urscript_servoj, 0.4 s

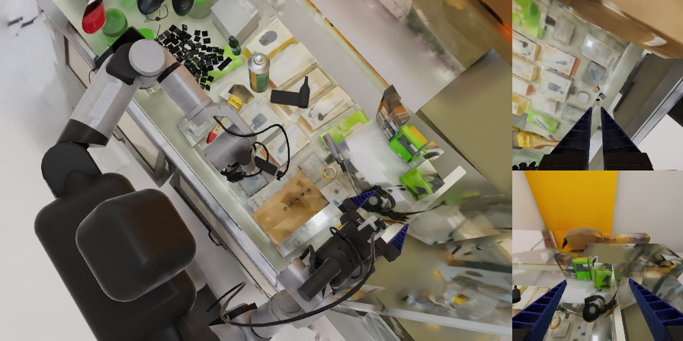R joints -25 -14 -10 -130 -16 71 -88, 538 -227 286, 96 13 -24, 13 -99 1, 103. L joints -84 51 -85 -110 75 69 65, 337 91 43, 9 -8 -99, -85 -53 -4, 17. Camera 213 -160 1379, 11 16 -98, 83 -56 0
servoj([-0.4349, -0.2430, -0.1687, -2.2766, -0.2813, 1.2450, -1.5393]) # right
rq_move(0) # right
servoj([-1.4681, 0.8897, -1.4826, -1.9229, 1.3108, 1.2129, 1.1348]) # left
rq_move(213) # left

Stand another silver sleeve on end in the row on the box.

servoj([-1.5223, 0.7228, -1.5075, -1.6858, 1.4540, 1.3579, 1.2667]) # left
rq_move(216) # left
